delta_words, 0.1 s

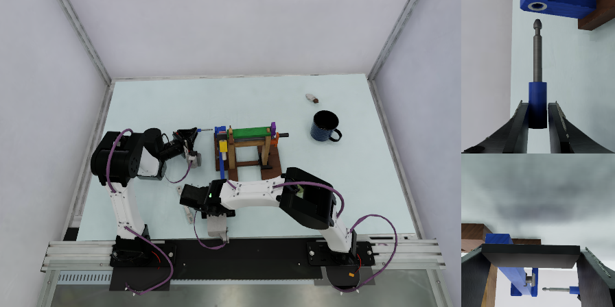R -70 930 394, -3 91 42, -100 0 -7, 56. L -156 905 615, 81 19 56, 2 94 -34, 12. Camera 961, -2 87 50, 100 3 0

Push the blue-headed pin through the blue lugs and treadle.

R right 0 tipaway 0 close 41 L right 3 up 1 near 5 cw 1 close 12
